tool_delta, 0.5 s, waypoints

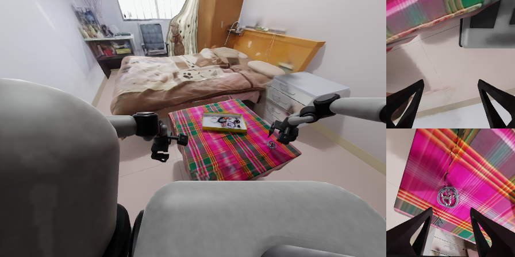R 466 473 365, -1 100 -1, -80 0 60, 65. L -125 454 266, 1 100 -4, 2 -4 -100, 89. Base. Camera 535, 1 73 68, 100 -1 0

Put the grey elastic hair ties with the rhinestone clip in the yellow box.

R495492507500500500501 L500499499499500500501 B500500500
